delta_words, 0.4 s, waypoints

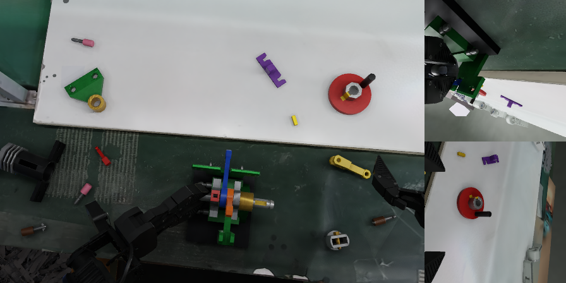R 358 777 133, -16 60 78, 98 0 20, 108. L -24 834 50, 78 36 51, 4 -84 54, 18. Camera 893, 0 98 19, 100 0 0

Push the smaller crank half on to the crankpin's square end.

R open 1 L right 0 tipaway 0 open 16
